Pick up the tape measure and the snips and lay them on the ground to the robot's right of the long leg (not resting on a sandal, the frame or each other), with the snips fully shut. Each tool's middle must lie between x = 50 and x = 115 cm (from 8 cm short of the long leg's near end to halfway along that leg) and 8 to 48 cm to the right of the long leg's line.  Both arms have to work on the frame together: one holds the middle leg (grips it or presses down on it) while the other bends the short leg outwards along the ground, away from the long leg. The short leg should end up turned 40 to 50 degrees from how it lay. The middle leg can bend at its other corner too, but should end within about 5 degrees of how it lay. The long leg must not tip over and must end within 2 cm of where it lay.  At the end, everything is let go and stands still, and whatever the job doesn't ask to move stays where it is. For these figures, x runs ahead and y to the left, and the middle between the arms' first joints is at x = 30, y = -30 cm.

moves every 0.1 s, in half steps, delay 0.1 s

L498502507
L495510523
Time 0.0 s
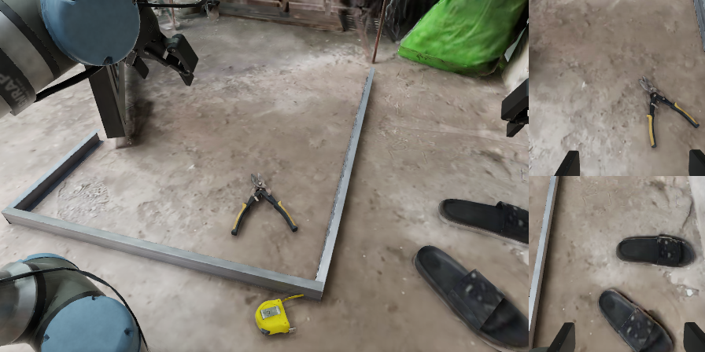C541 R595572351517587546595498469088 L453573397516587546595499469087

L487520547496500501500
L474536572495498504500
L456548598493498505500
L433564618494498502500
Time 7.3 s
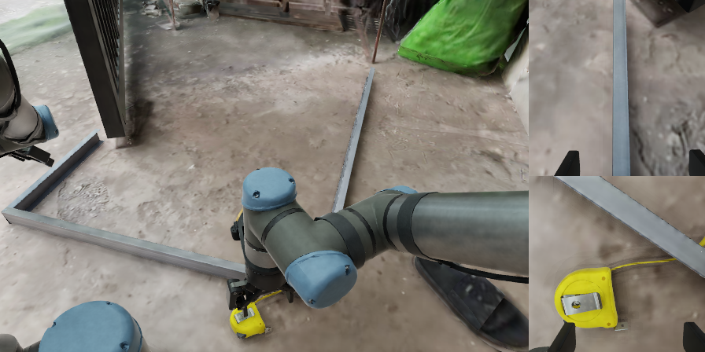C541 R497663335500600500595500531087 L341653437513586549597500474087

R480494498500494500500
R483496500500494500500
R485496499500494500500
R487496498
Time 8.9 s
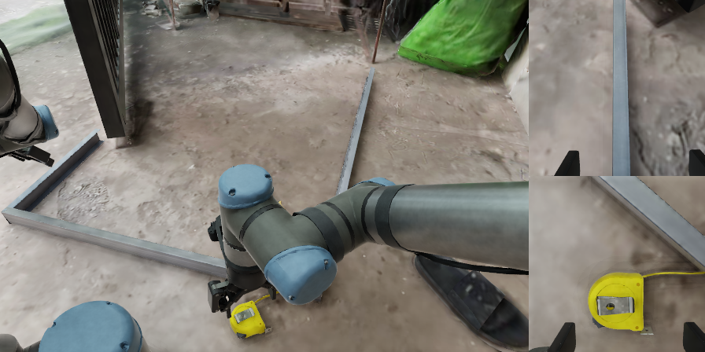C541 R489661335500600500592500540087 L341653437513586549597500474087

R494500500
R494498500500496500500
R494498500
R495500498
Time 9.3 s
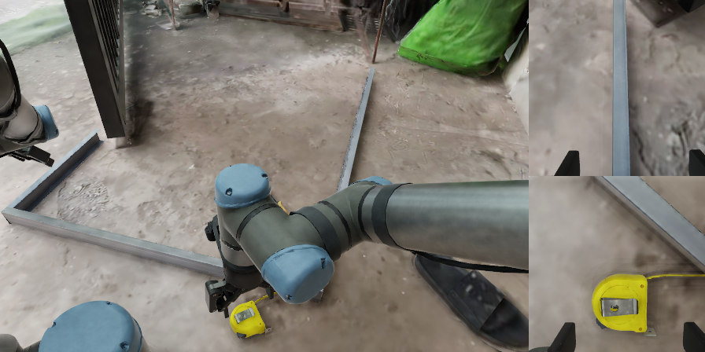C541 R488660335500600500591500542087 L341653437513586549597500474087

R496500499
R494500500498498501500
R496500499
hold
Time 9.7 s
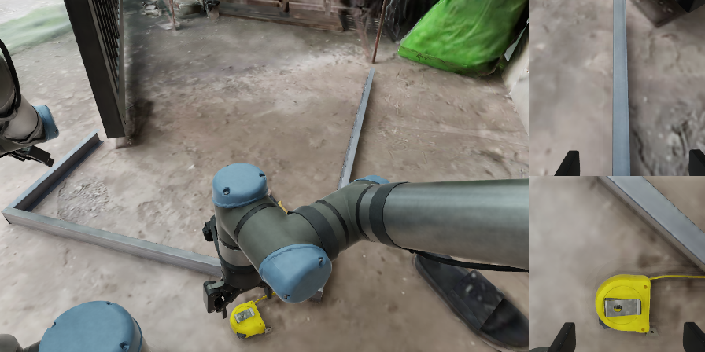C541 R487660335499600500591501542087 L341653437513586549597500474087

hold
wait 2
R500512500
R500524500
R498534501501500497500
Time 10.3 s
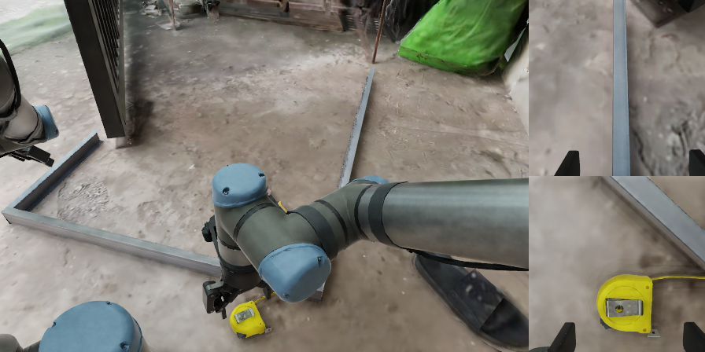C541 R487661335499600500590501543087 L341653437513586549597500474087

R498532501
R498528501
R500524500
R500522500500502500500
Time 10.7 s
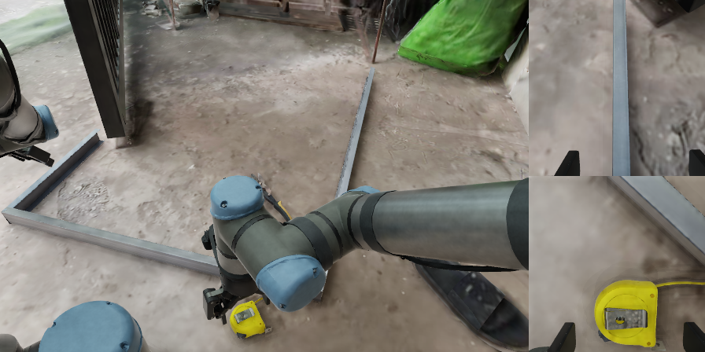C541 R486667335500600500590500543087 L341653437513586549597500474087

R499516498
R500514500
R500514500
R500518500
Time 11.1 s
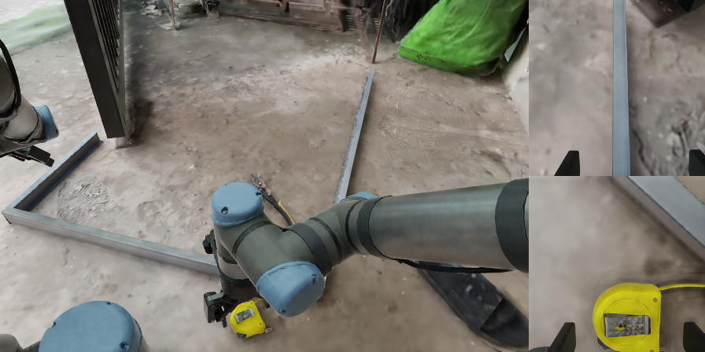C541 R486670335500600500591500542087 L341653437513586549597500474087

R500516500
R500514500
R500512500
R500512500
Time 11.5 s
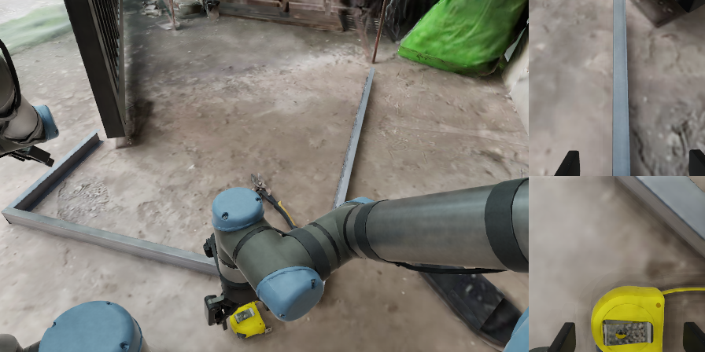C541 R486672335500600500591500542087 L341653437513586549597500474087

R500510500
R500510500
R500508500
R500508500
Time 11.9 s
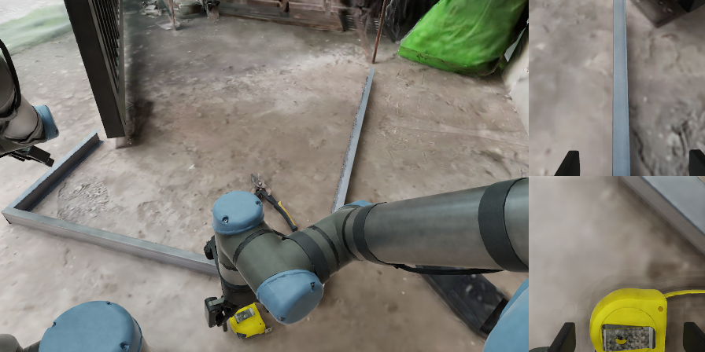C541 R486674335500600500591500542087 L341653437513586549597500474087

R500506500
R500506500
R500506500
R500508500
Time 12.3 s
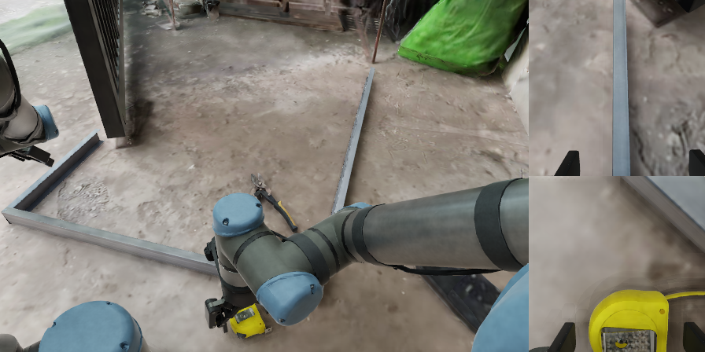C541 R486675335500600500591500542087 L341653437513586549597500474087

R500508500
R500506500
R500506500
R500506500
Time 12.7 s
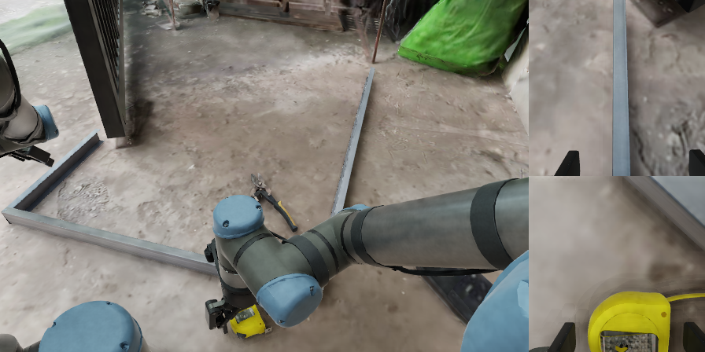C541 R486676335500600500591500542087 L341653437513586549597500474087

R500508500
R500506500
R500504500
hold
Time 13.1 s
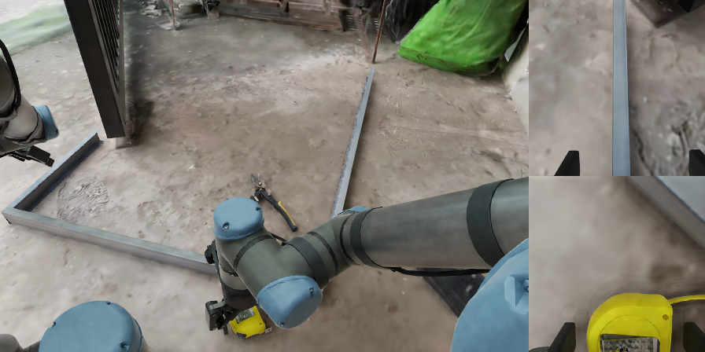C541 R486677335500600500591500542087 L341653437513586549597500474087

hold
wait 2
R500502500500500500460
R500500500500500500460
R500500500500500500460
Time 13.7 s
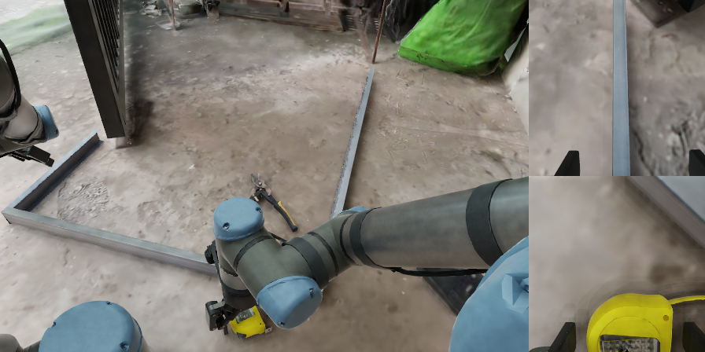C541 R486677335500600500591500542078 L341653437513586549597500474087

R500500500500500500460
R500500500500500500460
R500500500500500500460
R500500500500500500460
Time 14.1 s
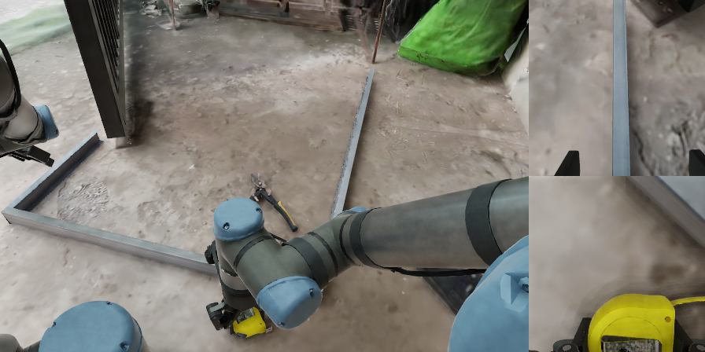C541 R486677335500600500591500542063 L341653437513586549597500474087

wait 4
R500478500
R500456500
R503420501
R507404502
